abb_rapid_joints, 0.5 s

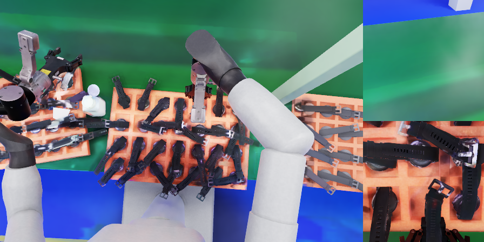R joints 91 9 -129 -50 13 -55 61, 454 -115 61, -25 0 -97, 4 100 -1, 19. L joints -13 29 -5 -95 -14 54 -26, 566 314 148, 77 -24 -59, -28 -96 3, 71. Camera 244 -70 1010, 13 1 -99, 3 -100 0
T_ROB_R: MoveAbsJ [90.9,9.4,-129.1,-50.4,12.6,-54.5,60.9], vmax, fine, tool0;
T_ROB_R: g_MoveTo 18.6;
T_ROB_L: MoveAbsJ [-12.6,29.3,-4.7,-94.7,-14.5,53.5,-26.1], vmax, fine, tool0;
T_ROB_L: g_MoveTo 70.6;

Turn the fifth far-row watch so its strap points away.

T_ROB_R: MoveAbsJ [96.0,12.2,-128.6,-57.3,14.3,-50.8,62.3], vmax, fine, tool0;
T_ROB_R: g_MoveTo 0.0;
